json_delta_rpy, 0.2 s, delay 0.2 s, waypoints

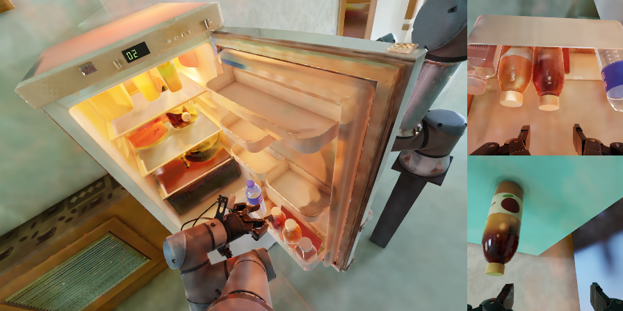R 502 -531 247, 83 26 -50, -30 95 0, 88. L 304 166 183, -12 -85 -50, 99 -14 -1, 53. Camera 12 381 808, 62 -39 -68, -69 -67 -25

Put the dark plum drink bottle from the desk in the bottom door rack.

{"right": {"position": {"x": 30.6, "y": -81.8, "z": -95.0}, "rotation": {"roll": 0.0, "pitch": -0.3, "yaw": -3.8}}, "left": {"position": {"x": 0.1, "y": 0.5, "z": 0.7}, "grip": 0.61}}
